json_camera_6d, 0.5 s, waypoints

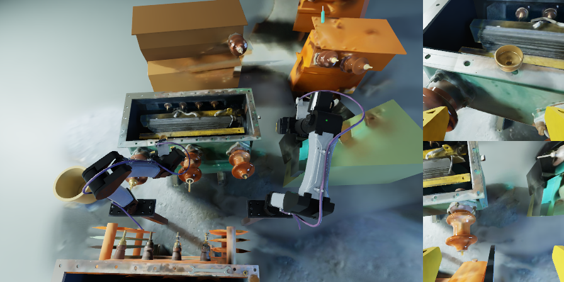R 331 -53 805, 1 -1 100, 100 4 -1, 93. L -255 51 1046, -33 -45 83, 94 -24 24, 78. Camera 1767, 1 -45 -89
{"right": {"position": [0.331, -0.053, 0.805], "rotation": [0.043, -0.999, -0.014, 0.999, 0.043, -0.014], "gripper": 0.093}, "left": {"position": [-0.255, 0.051, 1.046], "rotation": [-0.097, -0.861, -0.498, 0.940, -0.244, 0.239], "gripper": 0.078}}

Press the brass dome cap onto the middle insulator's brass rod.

{"right": {"position": [0.331, -0.053, 0.805], "rotation": [0.043, -0.999, -0.014, 0.999, 0.043, -0.014], "gripper": 0.093}, "left": {"position": [-0.240, 0.046, 1.072], "rotation": [-0.164, -0.751, -0.640, 0.902, -0.377, 0.211], "gripper": 0.073}}
